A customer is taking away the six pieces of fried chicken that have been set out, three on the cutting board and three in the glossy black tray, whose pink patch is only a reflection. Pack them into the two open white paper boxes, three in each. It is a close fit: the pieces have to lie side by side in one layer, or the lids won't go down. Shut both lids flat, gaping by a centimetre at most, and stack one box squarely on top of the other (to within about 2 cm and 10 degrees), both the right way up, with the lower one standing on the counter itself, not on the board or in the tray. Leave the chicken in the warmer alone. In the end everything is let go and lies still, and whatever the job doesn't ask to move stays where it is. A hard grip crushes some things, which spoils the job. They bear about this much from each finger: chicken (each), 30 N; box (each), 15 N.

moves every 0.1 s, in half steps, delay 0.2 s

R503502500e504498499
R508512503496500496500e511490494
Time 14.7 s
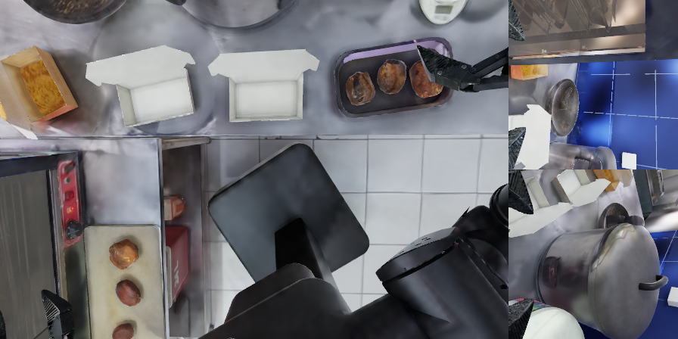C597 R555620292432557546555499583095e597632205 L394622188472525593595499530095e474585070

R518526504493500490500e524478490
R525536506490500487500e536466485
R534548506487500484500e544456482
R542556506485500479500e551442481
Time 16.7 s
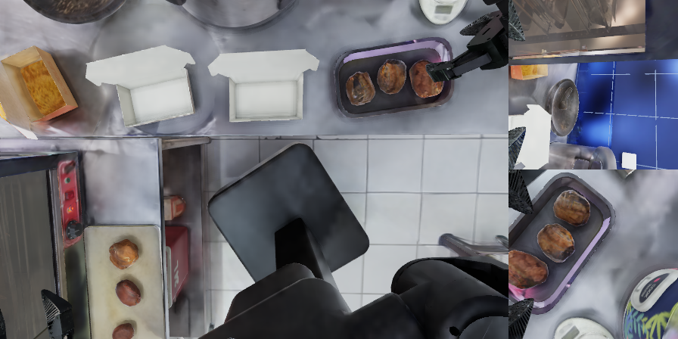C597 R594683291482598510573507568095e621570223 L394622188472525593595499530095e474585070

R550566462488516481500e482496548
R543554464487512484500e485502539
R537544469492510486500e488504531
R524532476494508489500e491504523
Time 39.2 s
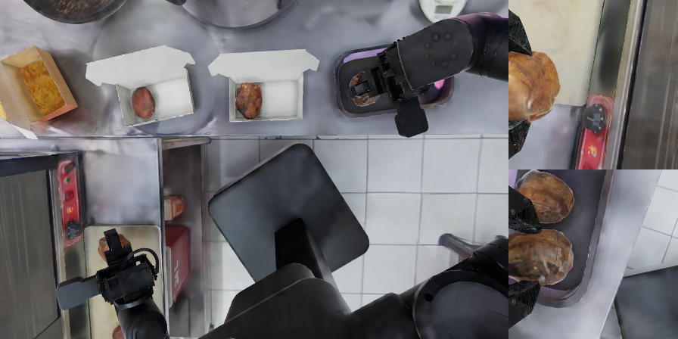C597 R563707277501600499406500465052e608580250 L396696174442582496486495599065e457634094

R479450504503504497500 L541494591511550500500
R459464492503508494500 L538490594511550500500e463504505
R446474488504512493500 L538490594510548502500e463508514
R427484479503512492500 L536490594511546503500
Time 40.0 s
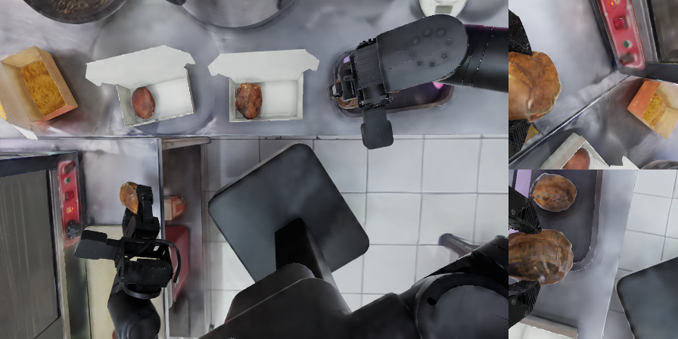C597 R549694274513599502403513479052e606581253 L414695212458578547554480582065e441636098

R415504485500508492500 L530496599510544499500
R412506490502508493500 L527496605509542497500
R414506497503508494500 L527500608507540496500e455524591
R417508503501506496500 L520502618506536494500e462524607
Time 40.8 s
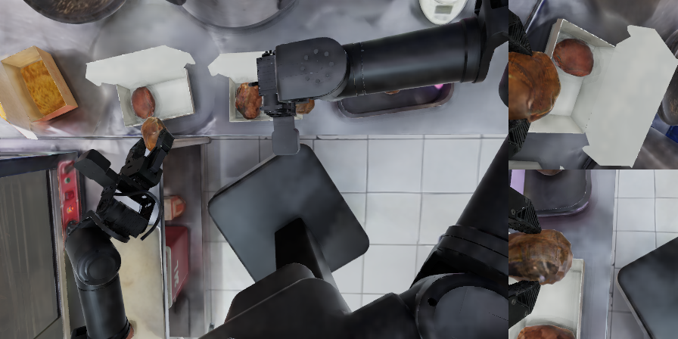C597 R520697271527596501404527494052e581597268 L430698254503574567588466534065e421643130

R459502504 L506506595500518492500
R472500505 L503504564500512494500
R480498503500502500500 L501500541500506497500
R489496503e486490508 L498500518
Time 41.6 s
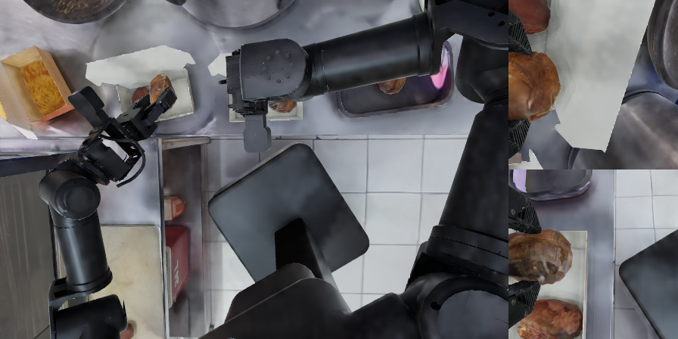C597 R510698272529596501404529497052e569600272 L434701278522573564589457518065e416640157

R496498501 L496498501
L496498501
hold
hold
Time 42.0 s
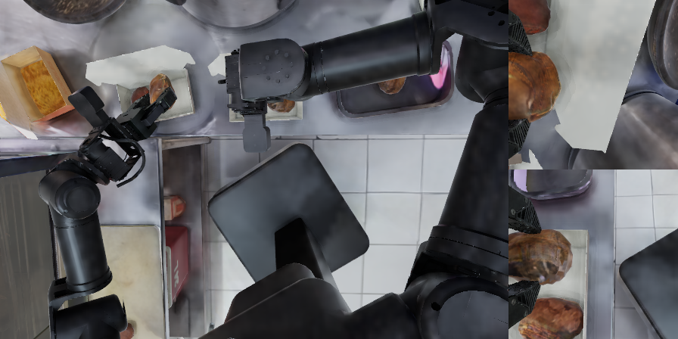C597 R510698272529596501404529497052e569600272 L434701278522573564589457518065e415640157

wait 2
R500508500 L501506501
R500514500 L501514501500502500500
R501520499 L503518500
R503522497499498499500 L503518500
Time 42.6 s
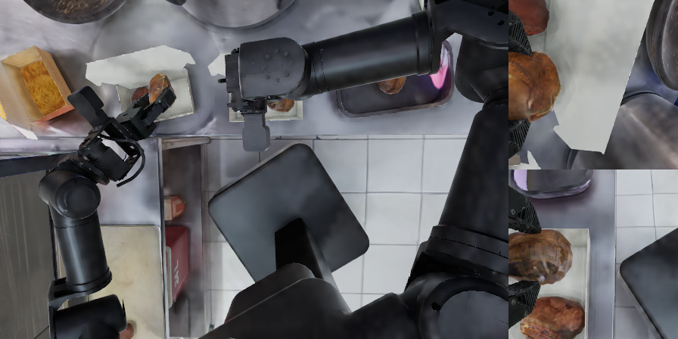C597 R510698273529596501404529497052e569600272 L433701278522573565589457517065e415640157

R503522497 L503518500
R503520497 L504518499
R503520497 L504518499
R503522497 L504520499
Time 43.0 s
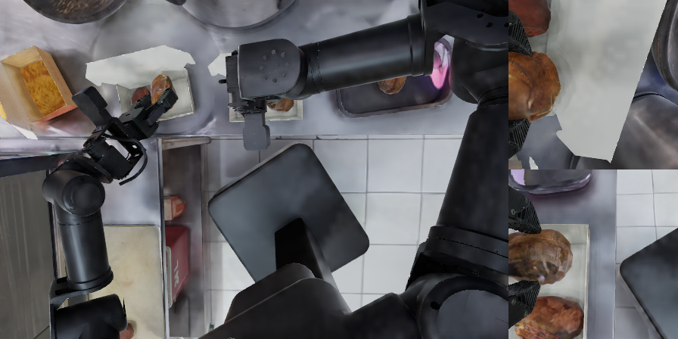C597 R510702273529596501404529496052e568602272 L433705278522573565589458517065e416640158

R503522497e491500503 L504520499
R504522496e491500503 L506520497
R503518500 L506520497
R501518501 L506522497
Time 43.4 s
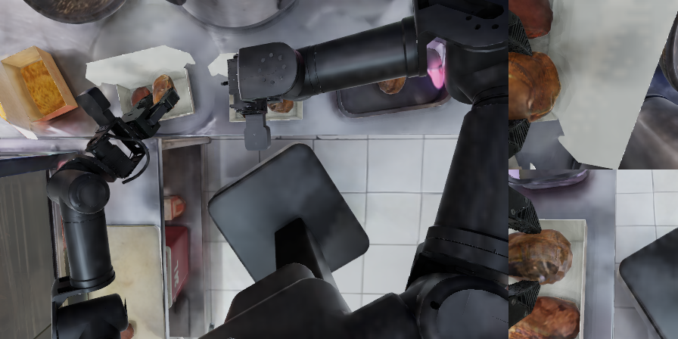C597 R510706272529596500404529496052e566602272 L433708279522573565589458517065e416640158

R503520500 L506522497
R506520497 L509520497
R507520496 L509520497
R507520496 L509520497
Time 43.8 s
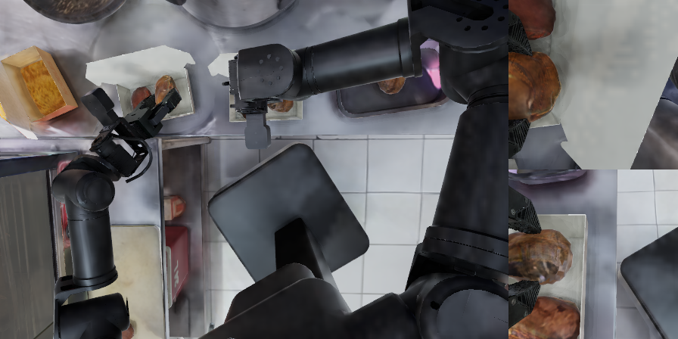C597 R510709273529596500404529496052e565603272 L434711279522573565589458517065e417640158

R509522497 L509520497
R509522497 L509520497
R506514497 L506516497
R504506496 L504510496
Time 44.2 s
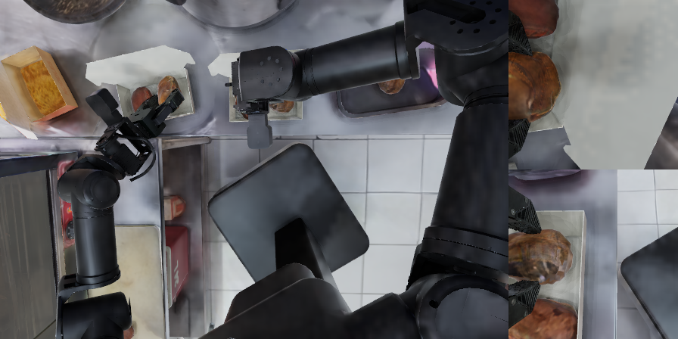C597 R511713273529596501404529496052e565604271 L435714279522573565589458517065e418641159

R501502496 L501506496
R501502496 L501504496
R501502496 L501504496
R501502496 L503504497
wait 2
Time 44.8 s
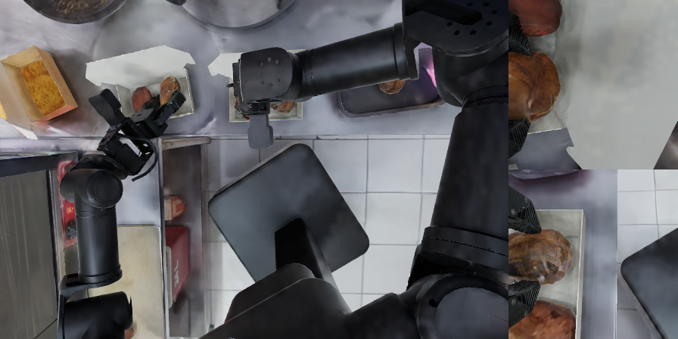C597 R511714273529596500404529496052e565605271 L435715279523573565589457517065e418641159

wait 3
R497500500500500500540 L497500500500500500530
R493502501500500500540 L494500500500500500530
R490502501500500500532 L493500498500500500523
R490500501500500500515 L490500498499500501510
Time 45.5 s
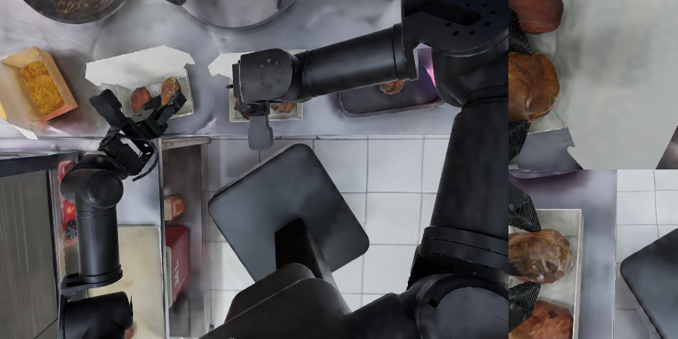C597 R511714272529596500404529496067e564605271 L435715279523573564589457517077e418641159

R489500500500500500505 L487498498
R487500501 L489496500
R487500501 L489466500
R486500503 L489432500
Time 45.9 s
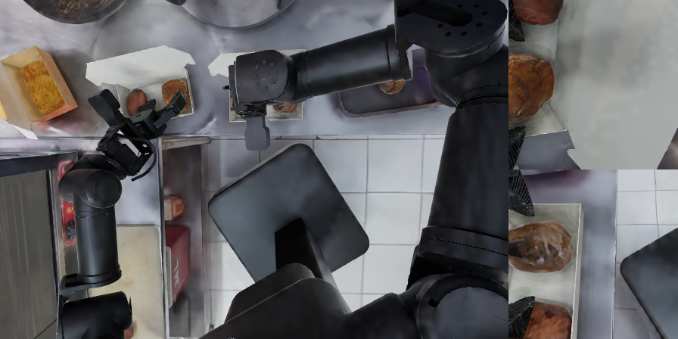C597 R509715272529596501405529495092e563606271 L434716278523574564589458517094e418641159

R486498503 L487414496504498501500
R486496503 L487416487504496504500
R491474503 L484446438504484510500
R494452506 L479466401504474516500
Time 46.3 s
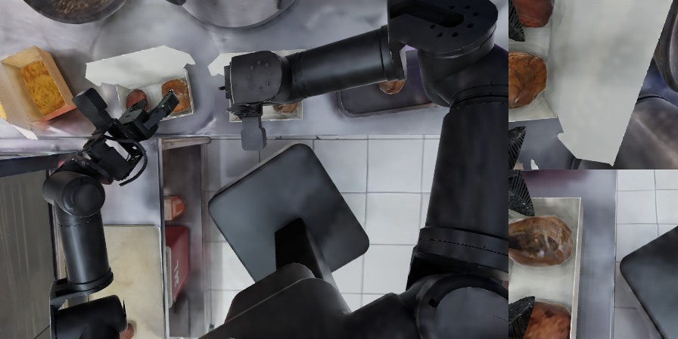C597 R507715272530596500405530495092e561606272 L432701276520574564589459519094e416641152

R497442508 L486490368503470517500
R498442510 L488490367503470517500
R510448507503500503500 L489496360500468514500
R520452506 L488498361498464513500e570484362
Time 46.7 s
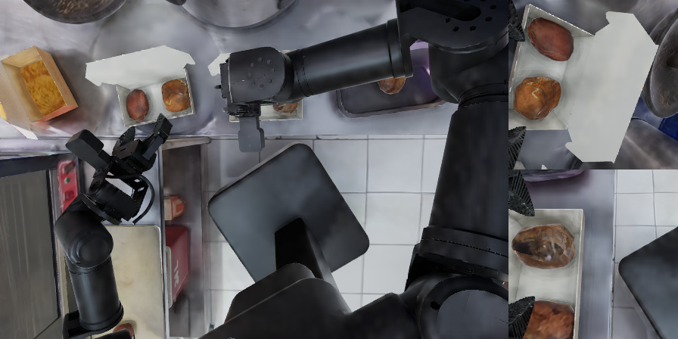C597 R507706271530595500405530495092e563603272 L426695258498572569589469535094e420643133

R547466505500498506500 L489506360496464510500e581474371
R564476505498496507500 L490508361496462507500
R582482504500494506500e582456481 L488510361494460506500
R585486501501494507500 L493514361493460501500
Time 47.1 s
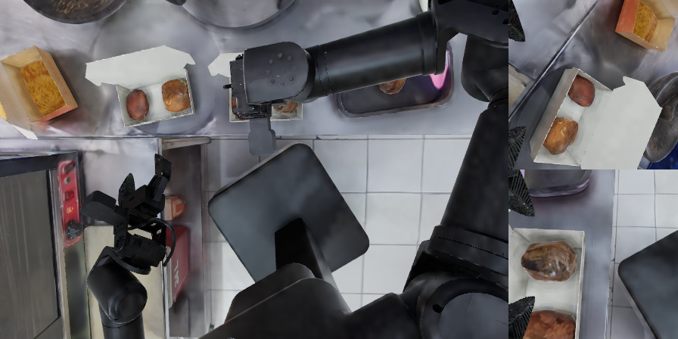C597 R513699271527596501404527493092e572598271 L421694231472571565579479558094e433639106

R586488505501494507500 L490516361493458501500
R586490508498494507500 L489518360493458501500
R586492514498494507500 L489520360492458500500
R585492521498496507500 L488520361490456501500e593440455
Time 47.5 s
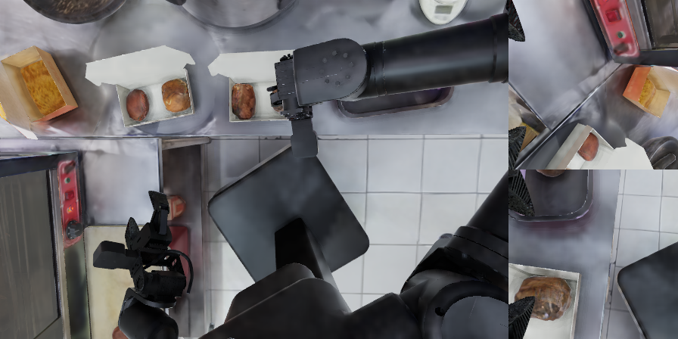C597 R529697270522598502403522486092e589590266 L416695204451571551559484579094e448628088

R585494524498496507500 L486518363491456503500e592444466
R584498529501494507500 L486520360492456500500
R584500532501494507500 L485518358492456500500
R584500532500494508500 L483516363491456503500
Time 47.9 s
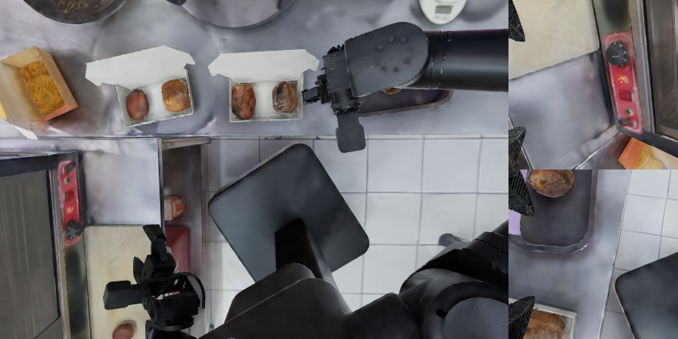C597 R545696273516599501403515479092e601583257 L412698177437572529531488594094e464617080

R584500538500494508500 L483516363491456503500
R583500539500494508500 L482516364491456503500e516472490
R580500539500494508500 L481514363491456503500e499478490
R579498538500494508500 L482514370493460504500
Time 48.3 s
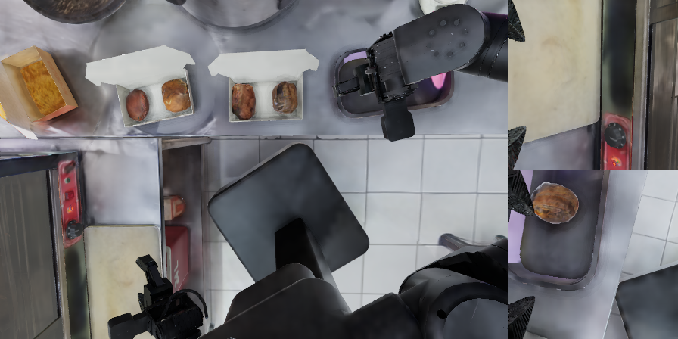C597 R561697278509600500404508472092e609578249 L408701149430571504499493600094e476609078

R570498535501496507500 L482514367493458504500
R562498532500496506500 L482514367491456503500e501494499
R546498525500496506500 L482508387493462504500e482498493
R536496523 L481508409496472504500
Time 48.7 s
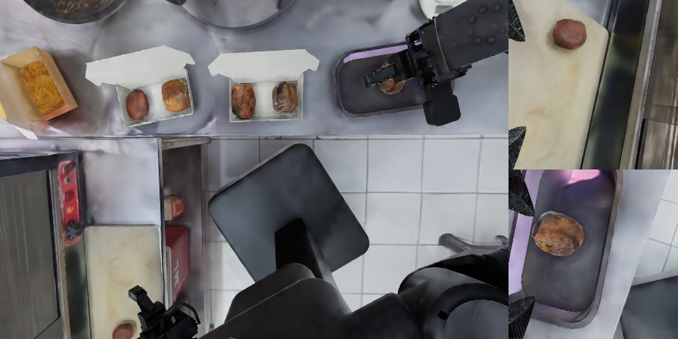C597 R575698284503600500406502466092e612576244 L404704121431569478467498595094e478606077

R525496514501500501500 L488506439499482501500
R517498512 L491502462499488501500
R508496509 L496500482499494501500e470502493
R504496504 L500502494e469502491
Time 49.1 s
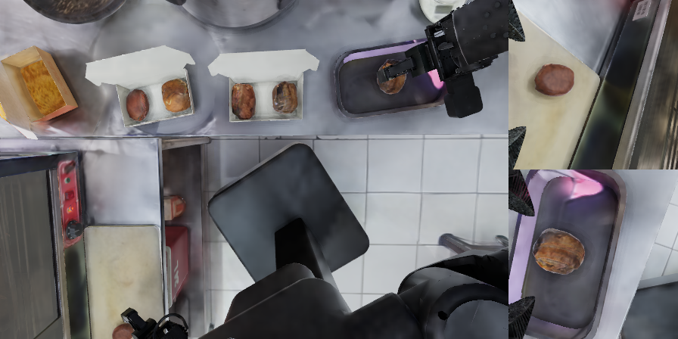C597 R582698287501600500407501464092e613575243 L401705104436567463450500586094e476605076

R501496504 L498504507
R500496506 L501502504
R500496506
R500496506
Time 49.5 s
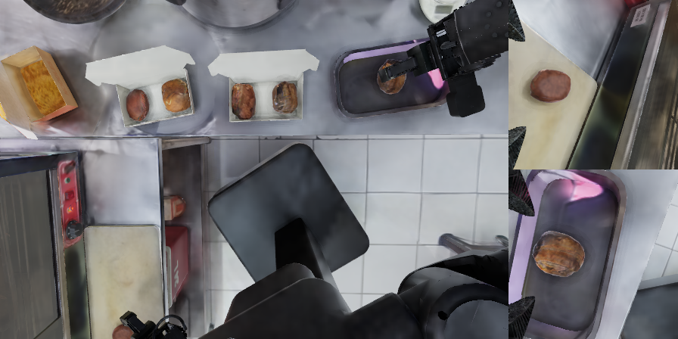C597 R582698287501600500407501464092e613575243 L401705103436567462449500586094e473605075

hold
hold
hold
hold
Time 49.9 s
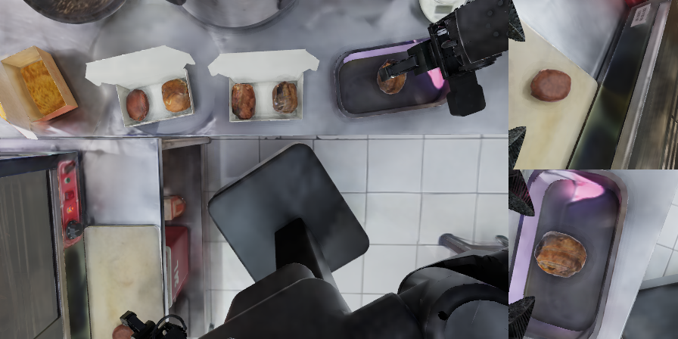C597 R582698287501600500406501465092e613575243 L401705103436567462449500586094e473605075

R501508499499498501494 L494504497500506500494
R501516496499498501494 L490508493500512500494
R506534492500496500491 L485516479497520500487
R504546487499494499493 L478520471497528500487e452470480
R506544486 L478520471496520499487e456480484
R502538490 L482518479496510499492
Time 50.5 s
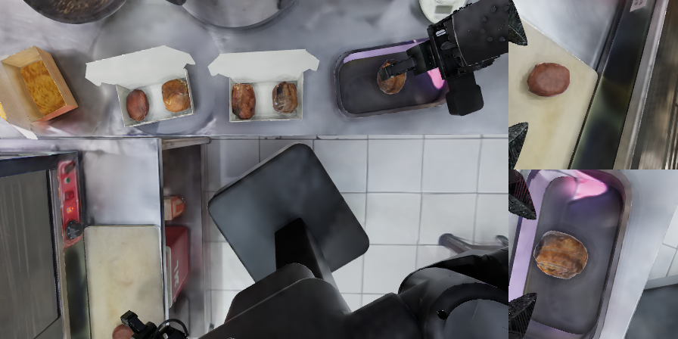C597 R582701288499600501407500463085e613576244 L398707102432567470459498591085e470603074

R503534492 L482518487
R502532493 L479518490
R502530493 L479518493
R502530493 L479516493
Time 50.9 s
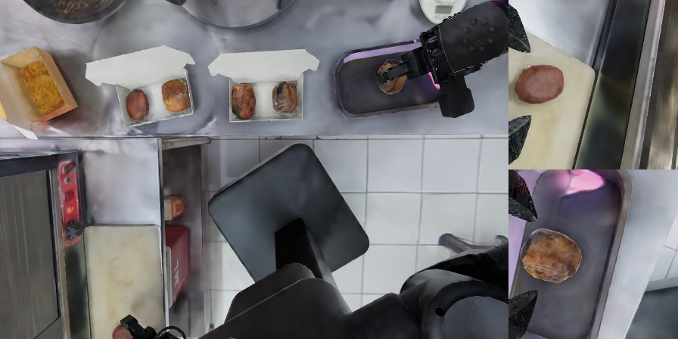C597 R583708287500600500407500462082e611578247 L394711099430567474465500594075e464602072

R502532493 L479516493
R502532493 L479516493
R502524493 L485512493
R502518493 L489508494
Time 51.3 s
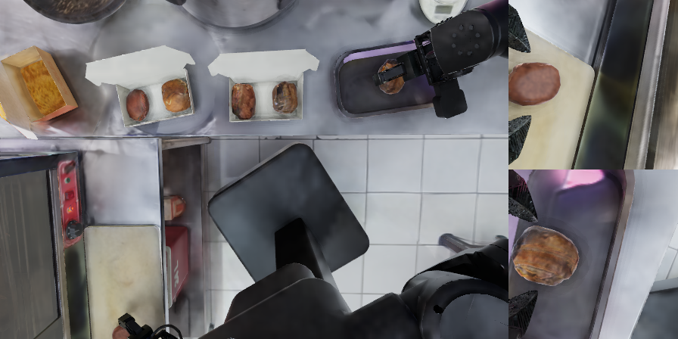C597 R583714287500600500407500462082e609580249 L391715098430567474465500594075e462605073

R500510494 L494504497
R500506494 L496502499
R501504496
R501504496
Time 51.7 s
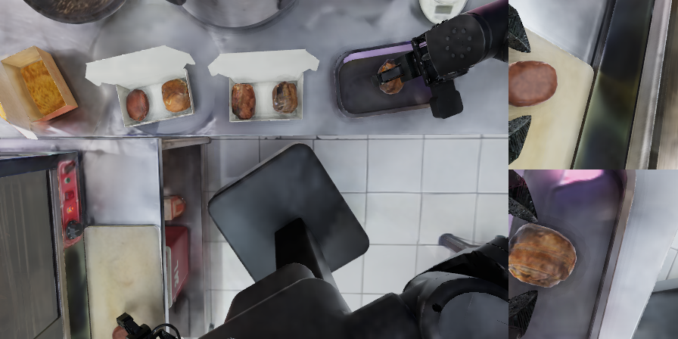C597 R583716287500600500407500462082e608581251 L389716097430567474465500594075e461606073

R500504494
R500504494
R501502496
hold
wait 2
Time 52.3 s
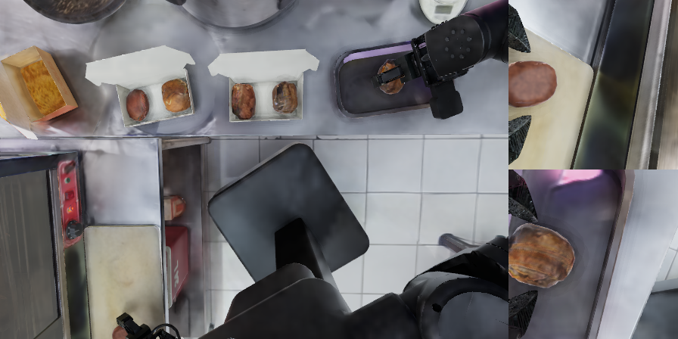C597 R583716286500600500408500462082e607581251 L389716097430567474465500594075e461606073

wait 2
R500500500500498500494 L500500500500500500494
R500500500500498500494 L500500500500500500494
R499500499500500500487 L500500500500500500487
R499500499500500500487 L500500500500500500487
R500502500500500500487 L500500500500500500487
R500502500500500500487 L500500500500500500487
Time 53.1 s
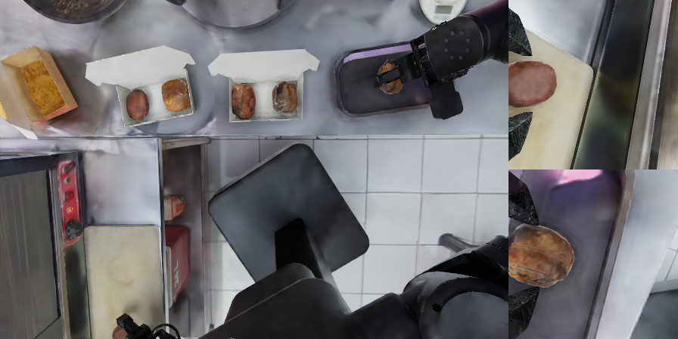C597 R583716286500600500408500461072e607581251 L389716097430567474465500594066e461606073

R500502500500500500487 L499500499500500500487
R499500501501500501487 L499500499500500500487
R499500501500500500487 L500500500500500500487
R500502500500500500487 L500502500500500500487
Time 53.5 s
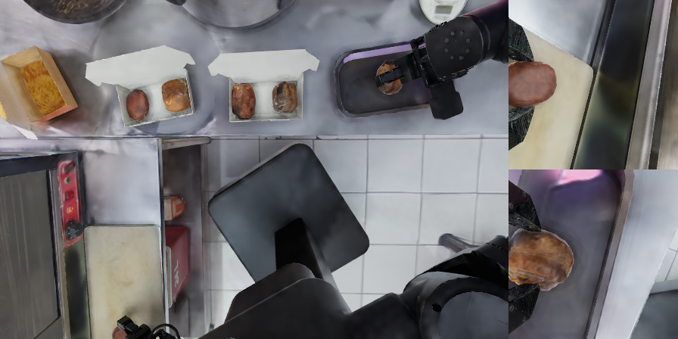C597 R583717286500600500408500461058e607581251 L388716097430567474465500594047e461606073

R500502500500500500494 L500502500500500500487
R500500500500500500494 L500502500500500500487
R500500500500500500494 L500462500500500500487
R500502500500500500504 L503424500500500500494
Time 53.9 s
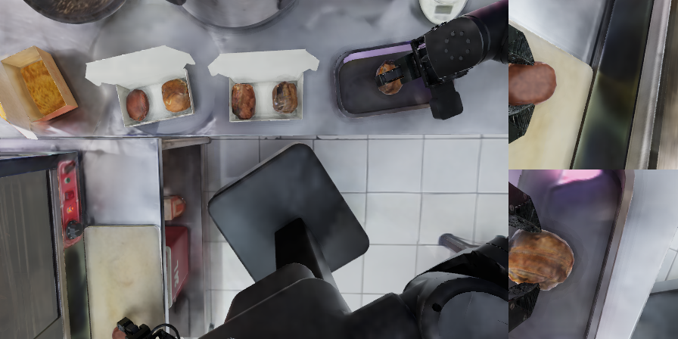C597 R583717286500600500408500461057e607581251 L388716097430567474465500594040e461605073

L501406504500502500494
L503406506500502500494
R500478500 L509430541500512503504
R500456500 L517454572499522504500e513480496
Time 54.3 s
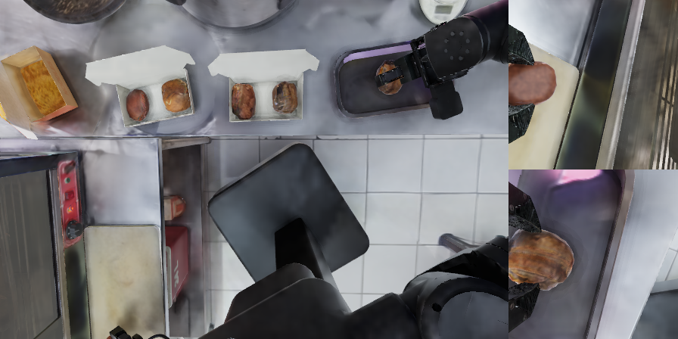C597 R583717286500600500408500461057e608581250 L389703098430567474465500594040e460596070

R498438507 L530482602500530503500e517510503
R497432511 L532492616500532503500
R496432510 L532498628501532504500
R493434510 L529496631503534506500
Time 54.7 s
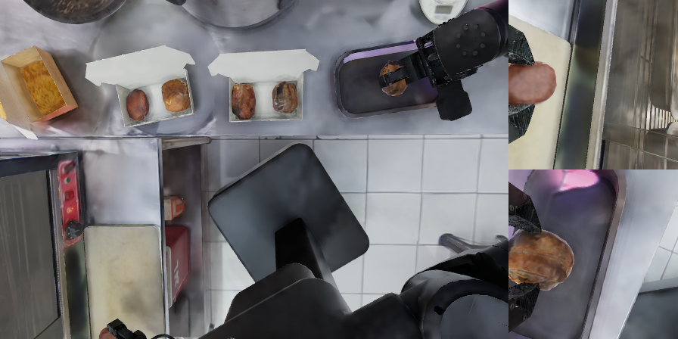C597 R583709285501600498408500461057e610578247 L393694113425565486483501598040e461592069

R479444504504504501500 L532498631501534504500
R465454498504506501500 L531496632501536504500e498546516
R441472485501508501500 L528494635501536504500e498550518
R425486481501512501500 L528492629500532506500
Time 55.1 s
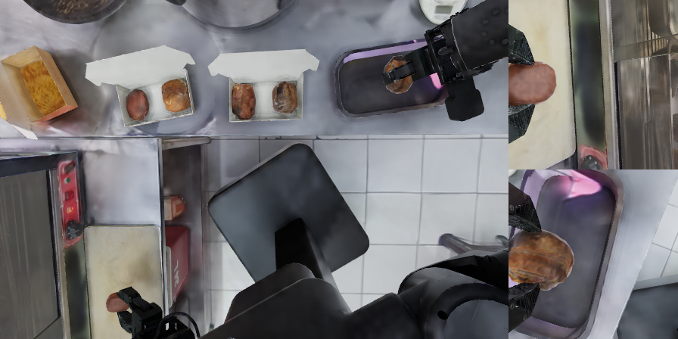C597 R580697284501600499407500463057e613575242 L399694139422562505508502600040e459601071

R417492475500512503500 L528490632503534506500
R417494469499510501500 L528492635503536506500
R417496469500510500500 L528490635503536506500
R416498468500510500500 L528488635503534506500e484562538
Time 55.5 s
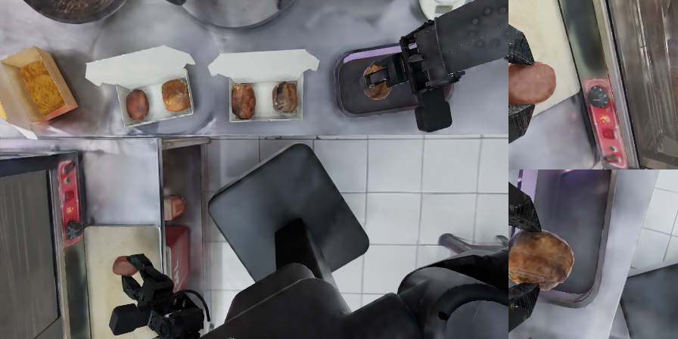C597 R566694280500600500404500472057e613575243 L406694165424560525533504594040e456611075

R416498468499508501500 L528488635503534506500e487562544
R416498471499508501500 L527488633503534506500
R415500476500508500500 L525486635503534506500
R414504478500508500500 L527484636503534506500
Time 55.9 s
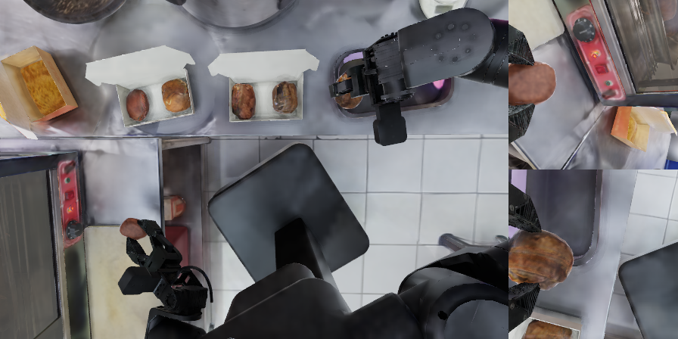C597 R549694275500600500402500480057e609578249 L412694191431558543556506582040e452623083

R413506482499508501500 L525488635503536506500
R413506485499506501500 L522490635501536504500
R411508492500506500500 L517494632500534503500e476556585
R408508495499504501500 L514494635501532501500e479552593
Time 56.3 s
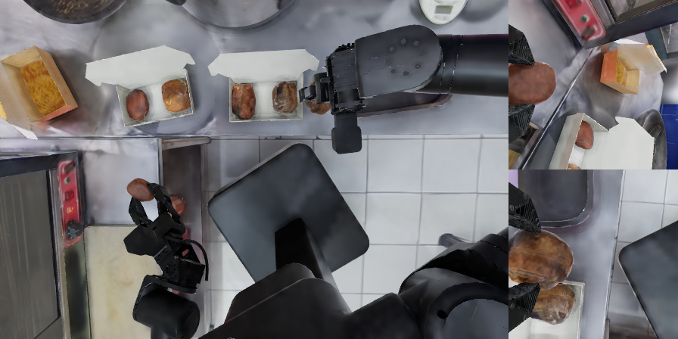C597 R532695272500600500401500488057e601583257 L419693217443556560576508565040e445635096

R408510500499504501500 L507502633500530497500
R411510506500506500500 L502506634497532494500
R421508505 L493508633496530493500
R428508503501504501500 L488512634494528491500
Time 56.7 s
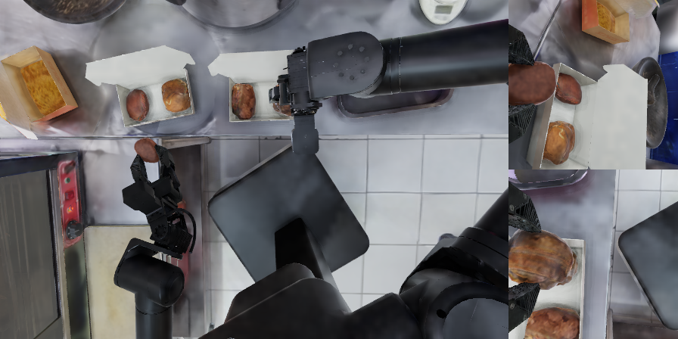C597 R515697271500600499400500493057e589589266 L423696243461559570590507544040e438645115

R443506505 L487512616494524491500
R453504501 L486508600496520493500
R470502504500502500500 L489504566497514494500
R479500504 L492498544499508499500
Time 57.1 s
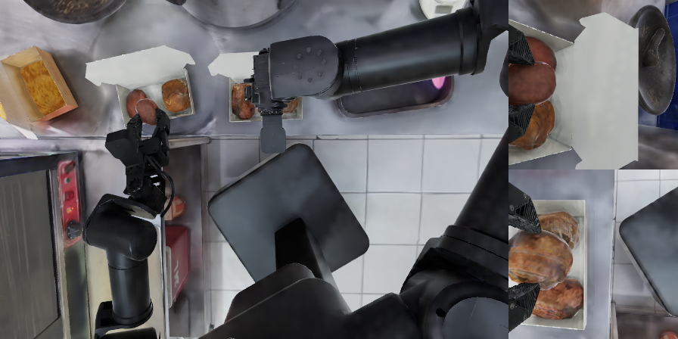C597 R502699271500600500400500495057e578594271 L423701267480565573597502524040e429648137

R490500504 L497500520
R496498504 L500498508
R500498503 L500498503
R500498503 L500496503
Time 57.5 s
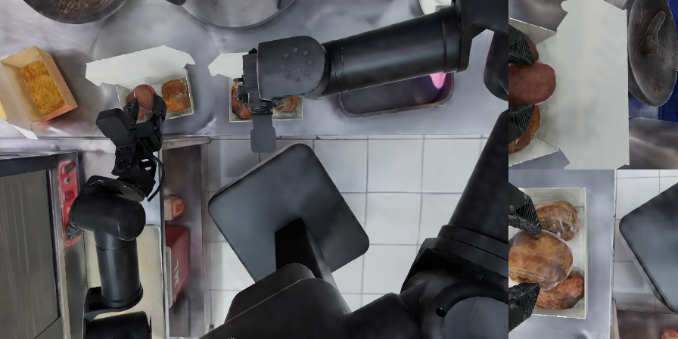C597 R498699272500600500400500496057e575595272 L422702274485567573598501519040e426646145

R500498503 L500496503
R500496503 L500496503
R500498503 L500496503
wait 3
R500506500 L503506500
R500514500 L503512500
R500520500 L503520497
R499522499 L501522496499502499500
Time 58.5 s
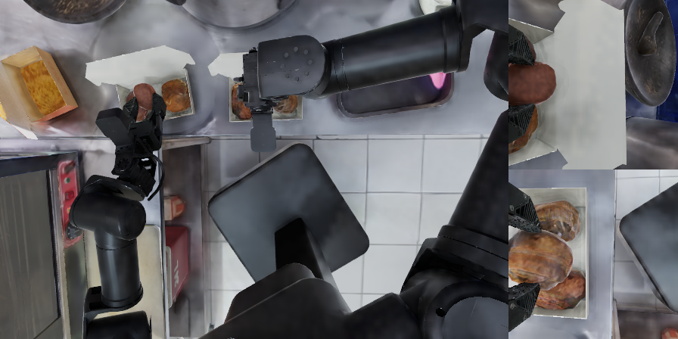C597 R498700272500600500400500496057e575595272 L422701274485566573598501519040e426646146

R500522497 L501522496
R499522496 L497522494
R499522496 L499520496
R499522496 L500520494
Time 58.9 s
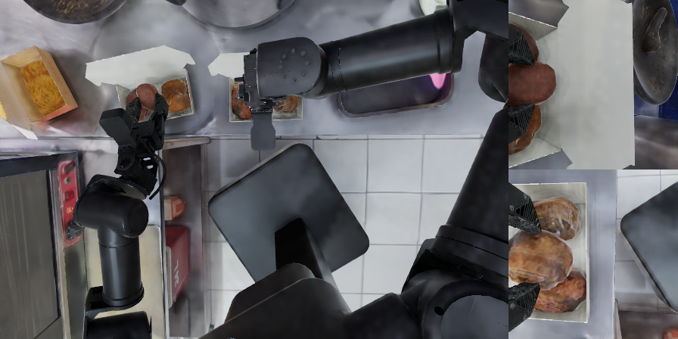C597 R498703273500600500400500497057e574597272 L422704275486566574598500518040e426647146

R500522497 L500522494
R501522496 L501522496
R500522497 L501522496
R499522496 L501522496
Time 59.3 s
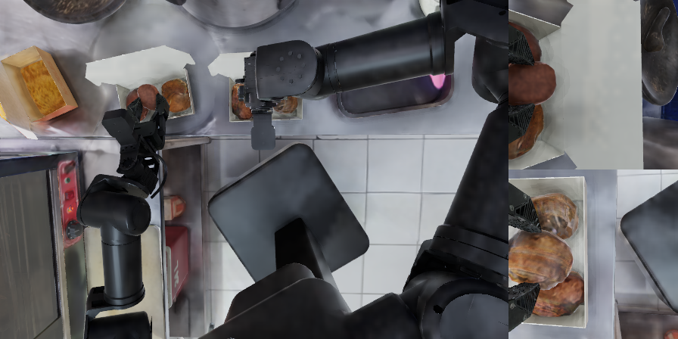C597 R498707273500600500400500497057e573598272 L422707275486566574598501518040e426647146

R499522496 L501522496
R500522494 L501522496
R500514494 L503516494
R503510494 L500508494
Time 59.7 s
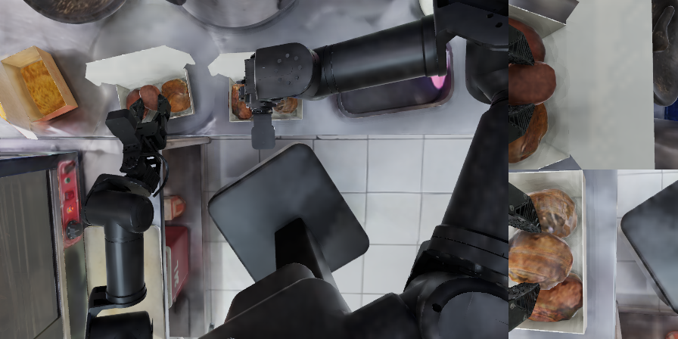C597 R498711273500600500400500497057e571600271 L422710275486566574598500518040e427647146

R503508494 L501506496
R503506494 L501506496
R503506494 L501506496
R503506494 L500506494
R503506494 L500504497
R503506494 L500504497
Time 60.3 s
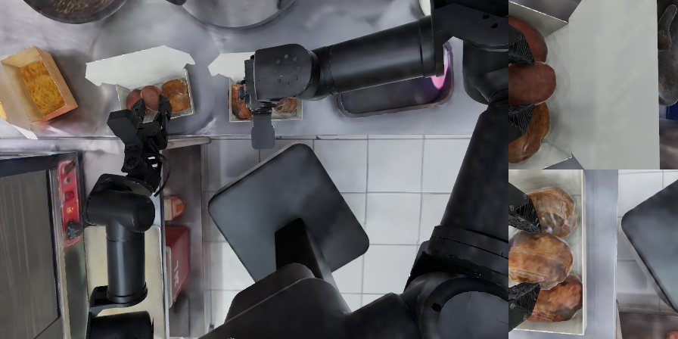C597 R498712273500600500400500497057e571600271 L422711274486566574598500518040e427647146

R503506494
R503504494
R503504494
R503504494500500500514 L499500499500500500514
R503504494500500500512 L500498500500500500512
R503488494499500499509 L500482500500500500509
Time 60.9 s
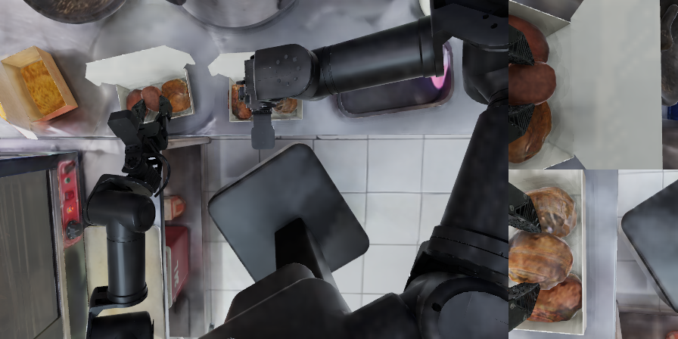C597 R498712273499600500400499497058e571600271 L422712274486567573598500518041e427647146

R503470497 L500464500
R500438506 L492442500
R496416513506500503500 L487432498499500499500
R500406525515500504500 L470446493493500498500
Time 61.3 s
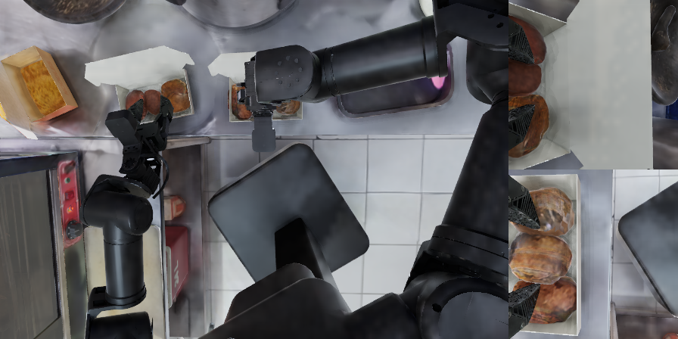C597 R499709271501600499400501496068e572599271 L423708273486567573598500518051e426647145

R507406533520500503500 L458462491492500500500
R514406537523502503500 L444478485489498500500
R514406543527502505500 L442486484487498498500
R512418536524500505500 L439490484487498498500
